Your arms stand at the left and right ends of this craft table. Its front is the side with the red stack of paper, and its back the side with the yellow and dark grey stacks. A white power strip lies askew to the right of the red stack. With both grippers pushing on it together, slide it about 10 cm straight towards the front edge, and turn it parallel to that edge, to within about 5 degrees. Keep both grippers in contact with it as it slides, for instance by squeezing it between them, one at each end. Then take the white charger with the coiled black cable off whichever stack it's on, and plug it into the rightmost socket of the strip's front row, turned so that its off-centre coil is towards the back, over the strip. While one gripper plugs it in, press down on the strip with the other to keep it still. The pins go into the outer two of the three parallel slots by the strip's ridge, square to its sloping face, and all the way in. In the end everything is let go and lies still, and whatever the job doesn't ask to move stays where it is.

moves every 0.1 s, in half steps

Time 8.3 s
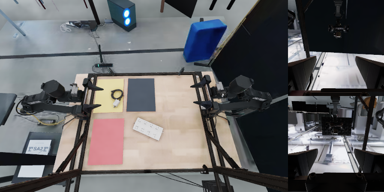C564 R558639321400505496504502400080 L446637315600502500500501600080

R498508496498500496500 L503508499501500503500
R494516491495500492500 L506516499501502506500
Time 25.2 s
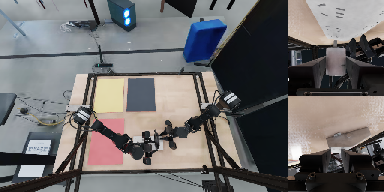C564 R525724278418554480505472404020 L521712263589544507495494600036

R508516503 L505522508
R510514504 L502520508
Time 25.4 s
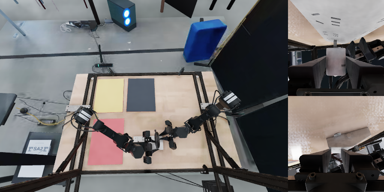C564 R525724278418554480505472404020 L522714263590543507496493600036

R510514504 L498518506
R508514503 L497520505502500504490
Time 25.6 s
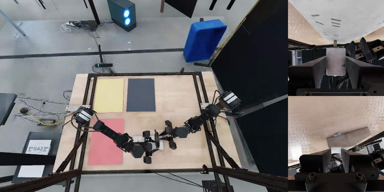C564 R525724278418554480505472404020 L522714263590543506496494600036

R508514503 L497516505
R508514503 L497510501
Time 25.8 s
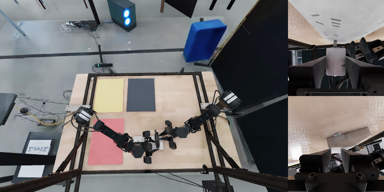C564 R525724278418554480505472404020 L522714263590543506496494600036

R508514503 L498512503
R510516504 L498514503
R511516502 L498512503
R510516504 L498512503
R508512503 L496512502
R508514503 L498512503
R508514503 L496514502
R510514504 L496512502
R508514503 L499508497
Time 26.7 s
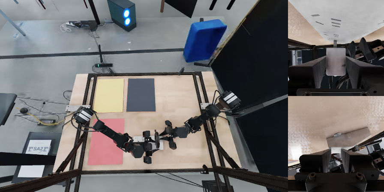C564 R525724278418554480505472404020 L522714263590543506496494600036

R508516503 L500506496
R510516504 L502506497
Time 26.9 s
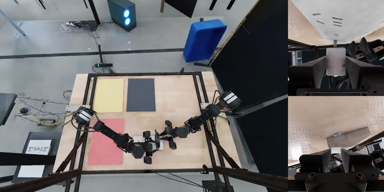C564 R525724278418554480505472404020 L522714263590543507496493600036

R510514504 L504506500
R510514504 L502506501
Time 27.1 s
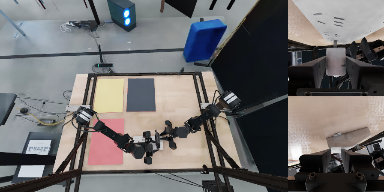C564 R525724278418554480505472404020 L522714263590544507496493600036

R510516504 L502504501
R508516503 L502506501
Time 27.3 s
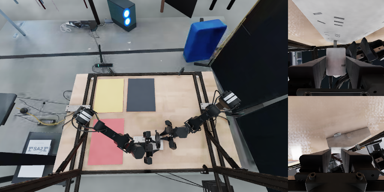C564 R525724278418554480505472404020 L522714263590544507496493600036

R508514503 L503506502
R510514504 L501506503
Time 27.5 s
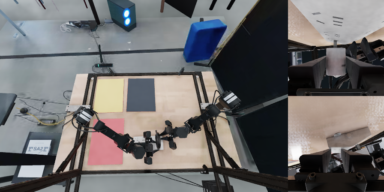C564 R525724278418554480505472404020 L523714263590544507496493600036

R508516503 L496506507
R510518504503500495500 L494506506
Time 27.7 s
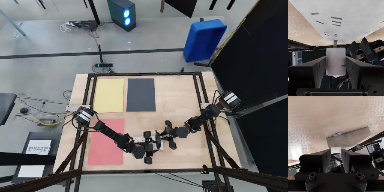C564 R525724278418554480505472404020 L523714263590544506496493600036

R510514504 L492508505
R508514503 L495508504
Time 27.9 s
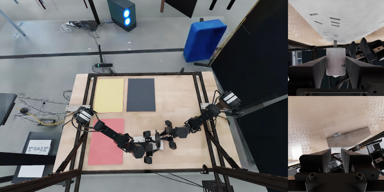C564 R525724278418554481505472404020 L522714263590544506496494600036

R509516501503498495500 L496508507
R509514501 L500506507
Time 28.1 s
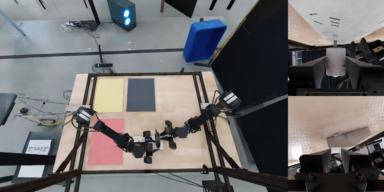C564 R525724278418554481505472404020 L522714263590544506496494600036

R508514503 L501508506
R510514504 L502504504
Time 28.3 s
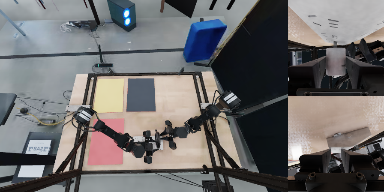C564 R525724278418554481505472404020 L522715264590544506496494600036

R511514502 L500504504503500502490
R508514503 L498506503511500502490
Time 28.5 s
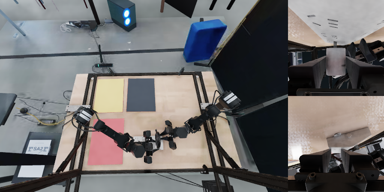C564 R525724278418554481505472404020 L522715264589544506497493600036

R510516504503498495500 L497504501515498502490
R511516502503498495500 L498504499519498503490
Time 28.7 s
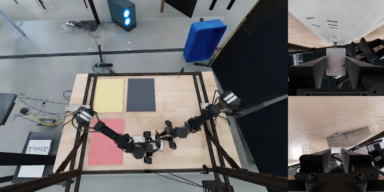C564 R525724278418554481505472404020 L522715263589544509497487599036

R509516501 L499506497521498501490
R508516503 L501508498521498501490
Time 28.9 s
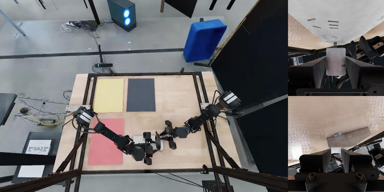C564 R525724278418554481505473404020 L522715263589544512497480598036

R510516504 L501510498521498501490
R510514504 L500510500513498501490
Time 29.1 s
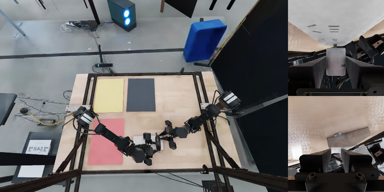C564 R525724278418554481505473404020 L522716262589543515497474596036

R509514501 L501514503
R509516501 L501514503
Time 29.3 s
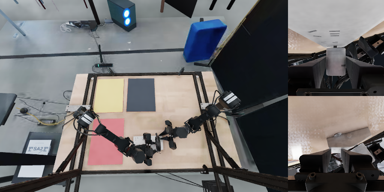C564 R525724278418554481505473404020 L522717262589543516496472596036

R508514503 L501514506
R510516504502500494500 L500512504
